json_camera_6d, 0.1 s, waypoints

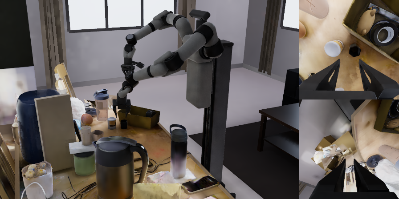R -141 -149 2254, 0 94 33, -36 31 -88, 21. L -165 93 1950, -7 87 49, 99 0 14, 52. Camera 845, 0 -94 -34
{"right": {"position": [-0.141, -0.149, 2.254], "rotation": [0.932, 0.121, -0.342, -0.362, 0.310, -0.879], "gripper": 0.021}, "left": {"position": [-0.165, 0.093, 1.950], "rotation": [-0.120, -0.496, 0.860, 0.990, 0.002, 0.139], "gripper": 0.052}}

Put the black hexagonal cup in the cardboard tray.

{"right": {"position": [-0.141, -0.149, 2.253], "rotation": [0.932, 0.120, -0.342, -0.363, 0.311, -0.878], "gripper": 0.021}, "left": {"position": [-0.162, 0.094, 1.948], "rotation": [-0.104, -0.467, 0.878, 0.993, 0.001, 0.118], "gripper": 0.052}}
